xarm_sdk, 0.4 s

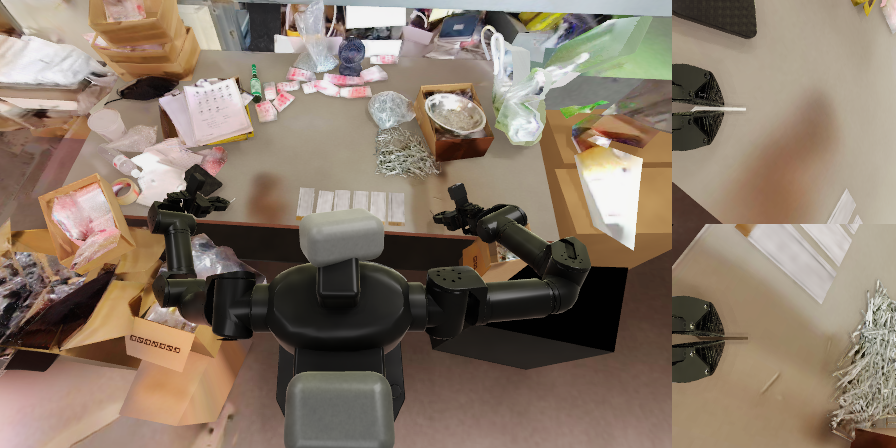R 460 -379 13, 52 26 -81, 45 -89 0, 2. L 531 442 15, 49 -50 -71, -71 -71 1, 2. Camera -192 -2 1231, 46 1 -89, -1 -100 -1
right.set_servo_cartesian([459.8, -378.5, 13.3, -179.8, -35.8, 26.5])
right.set_gripper_position(23)
left.set_servo_cartesian([531.2, 441.6, 14.7, 179.2, -44.5, -44.3])
left.set_gripper_position(22)

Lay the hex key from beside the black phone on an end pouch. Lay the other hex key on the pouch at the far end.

right.set_servo_cartesian([469.3, -343.0, 37.6, -179.8, -36.2, 23.0])
right.set_gripper_position(0)
left.set_servo_cartesian([529.9, 407.7, 37.6, 179.5, -44.8, -41.9])
left.set_gripper_position(0)
